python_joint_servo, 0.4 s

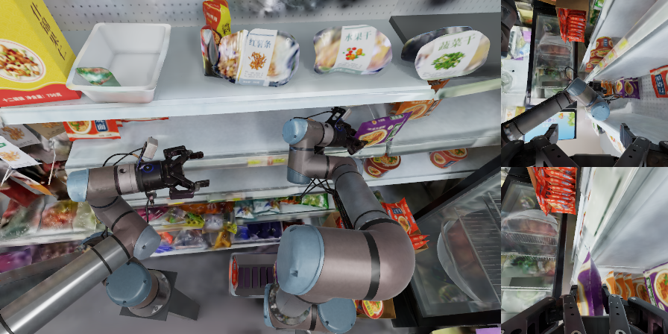R joints 91 -85 117 -160 -148 48, 538 -385 1293, 34 -84 -41, 93 38 0, 38. L joints 56 -129 144 -185 -124 6, 280 101 1415, 37 -92 -14, 93 37 0, 87. Camera -89 -44 2042, 52 4 -85, 11 -99 3
right.servo_j([1.596, -1.475, 2.042, -2.796, -2.582, 0.844])
right.gripper.move(0.038)
left.servo_j([0.983, -2.253, 2.522, -3.236, -2.160, 0.113])
left.gripper.move(0.087)

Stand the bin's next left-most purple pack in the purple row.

right.servo_j([1.600, -1.179, 1.690, -2.719, -2.597, 0.873])
right.gripper.move(0.000)
left.servo_j([0.984, -2.258, 2.520, -3.228, -2.158, 0.114])
